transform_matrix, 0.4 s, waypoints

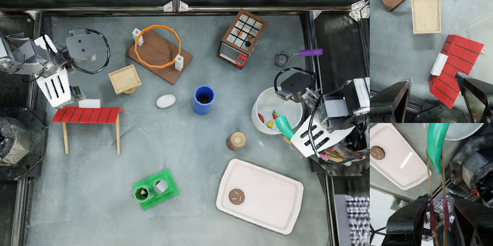R -38 -296 234, -15 -11 -98, 58 -82 0, 24. L 119 238 181, 10 -24 -97, -92 -38 0, 64. Camera -122 -7 845, 21 -2 -98, -1 -100 2
right matrix: 0.803 0.578 -0.147 -0.038 0.568 -0.816 -0.106 -0.296 -0.181 0.002 -0.983 0.234; gripper: 0.024
left matrix: 0.370 -0.924 0.098 0.119 -0.892 -0.382 -0.240 0.238 0.259 0.002 -0.966 0.181; gripper: 0.064

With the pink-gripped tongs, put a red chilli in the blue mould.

right matrix: 0.563 0.822 -0.090 -0.127 0.816 -0.570 -0.096 -0.308 -0.131 -0.020 -0.991 0.200; gripper: 0.000
left matrix: 0.370 -0.924 0.097 0.119 -0.893 -0.383 -0.238 0.238 0.257 0.001 -0.966 0.181; gripper: 0.065
